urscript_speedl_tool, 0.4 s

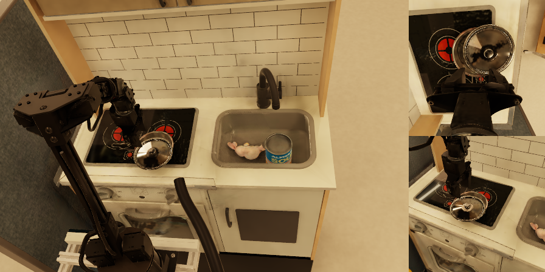R -256 639 535, -1 100 4, -17 4 -98, 39. Camera 715, -12 77 62, 99 15 0

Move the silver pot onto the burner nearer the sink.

speedl(in_tool([-0.059, -0.005, 0.008, -0.01, -0.01, 0.04]), a=5)
rq_move(55)
